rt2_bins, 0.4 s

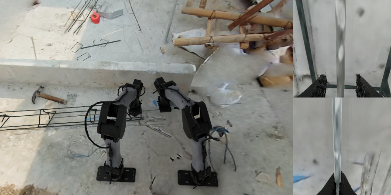R 372 -35 45, 4 -1 -100, -99 -13 -4, 4. L 347 140 39, 0 1 -100, 99 13 0, 35. Camera -132 36 968, 54 3 -84, 5 -100 -1

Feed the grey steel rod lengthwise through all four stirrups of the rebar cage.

0 128 128 128 129 129 127 255 128 128 137 127 126 128 255
